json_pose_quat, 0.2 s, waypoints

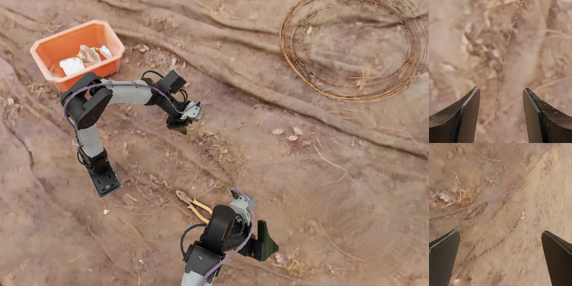R 335 -207 340, 83 -16 -53, 33 -64 70, 87. L 350 284 142, 40 -58 -72, -78 -62 6, 46. Camera 161 -242 1381, 18 32 -93, 87 -50 0
{"right": {"position": [0.335, -0.207, 0.340], "rotation": [0.265, 0.808, 0.335, 0.406], "gripper": 0.087}, "left": {"position": [0.350, 0.284, 0.142], "rotation": [0.191, 0.838, -0.394, 0.325], "gripper": 0.046}}

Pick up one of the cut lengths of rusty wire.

{"right": {"position": [0.351, -0.192, 0.346], "rotation": [0.320, 0.755, 0.358, 0.446]}, "left": {"position": [0.365, 0.266, 0.109], "rotation": [0.213, 0.802, -0.431, 0.354], "gripper": 0.045}}
